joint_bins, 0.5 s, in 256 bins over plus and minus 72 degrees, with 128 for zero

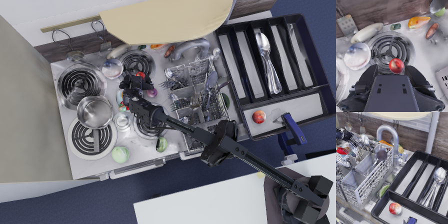R joints 43 75 -48 -47 48 90, 455 302 58, 64 -15 -75, -31 -95 -7, 46. Camera 148 301 995, 19 -6 -98, -30 -95 0

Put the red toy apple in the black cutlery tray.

124 141 110 131 130 120 205
